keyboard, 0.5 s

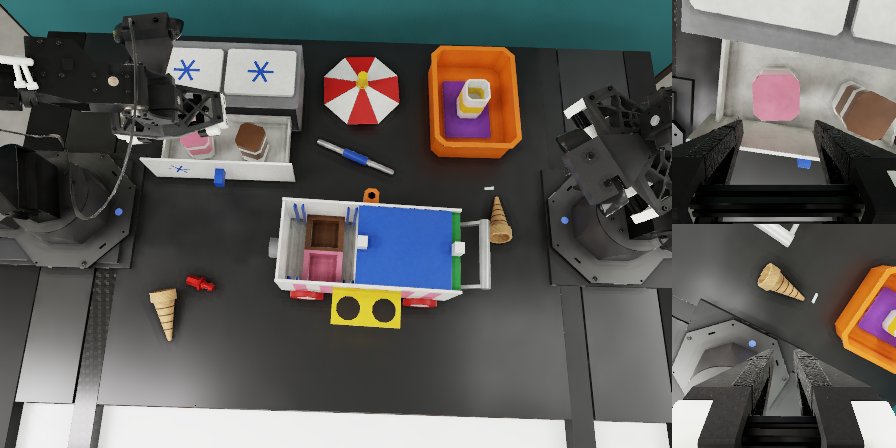R 315 559 211, -17 98 0, -47 -9 88, 17. L -226 667 331, -2 96 26, 99 -1 12, 55. Camera 791, 1 97 26, 100 -1 0

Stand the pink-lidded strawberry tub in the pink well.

L> f2 w1
